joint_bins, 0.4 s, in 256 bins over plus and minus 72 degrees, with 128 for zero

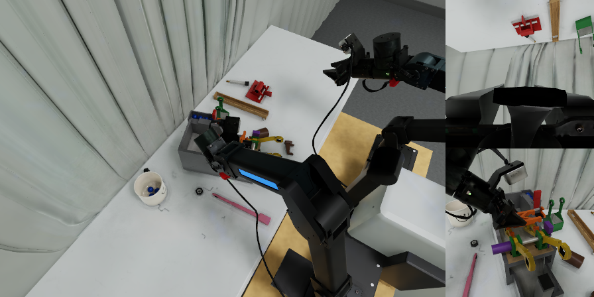R joints -14 41 34 -23 0 0, 282 -318 274, 83 -16 -53, 21 98 2, 45. L joints -16 115 76 -19 41 40, 419 28 155, 20 -73 -65, 93 36 -11, 48. Camera 192 420 874, 30 -42 -86, -83 -56 -1

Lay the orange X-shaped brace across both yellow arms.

128 128 128 128 128 128 137 128 129 127 131 128 128 14
